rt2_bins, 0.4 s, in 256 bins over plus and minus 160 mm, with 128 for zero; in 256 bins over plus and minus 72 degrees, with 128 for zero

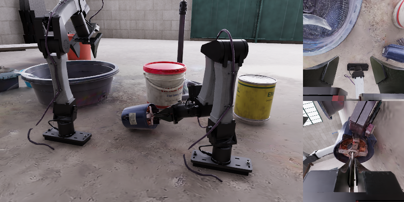R 161 -38 89, 18 94 -29, -18 -25 -95, 8. L 272 354 314, 46 0 -89, 2 -100 1, 87. Camera -708 -272 486, 90 27 -35, 29 -96 0

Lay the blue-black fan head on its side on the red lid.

0 129 137 229 137 129 139 255 128 128 128 128 128 128 0
